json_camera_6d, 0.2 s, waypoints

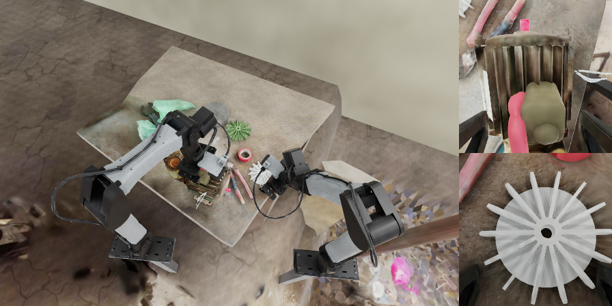R 151 102 1033, -46 10 88, 60 -69 39, 98. L -87 60 877, 18 55 81, -44 78 -44, 78. Camera 966, 1 -48 -88
{"right": {"position": [0.151, 0.102, 1.033], "rotation": [-0.655, -0.712, -0.254, 0.603, -0.694, 0.392], "gripper": 0.098}, "left": {"position": [-0.087, 0.060, 0.877], "rotation": [0.879, 0.281, -0.384, -0.441, 0.784, -0.436], "gripper": 0.078}}

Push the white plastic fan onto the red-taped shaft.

{"right": {"position": [0.152, 0.094, 1.036], "rotation": [-0.650, -0.717, -0.250, 0.611, -0.690, 0.389], "gripper": 0.098}, "left": {"position": [-0.089, 0.066, 0.882], "rotation": [0.890, 0.267, -0.369, -0.425, 0.781, -0.459], "gripper": 0.078}}
